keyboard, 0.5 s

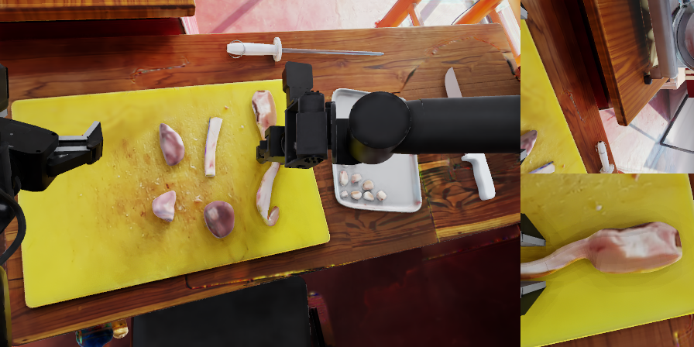R 194 671 232, 0 99 10, 100 0 2, 35. L -150 487 206, 18 58 79, 98 -2 -21, 107. Camera 705, 23 93 27, 97 -24 0

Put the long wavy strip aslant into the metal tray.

R> d1 r19 x12
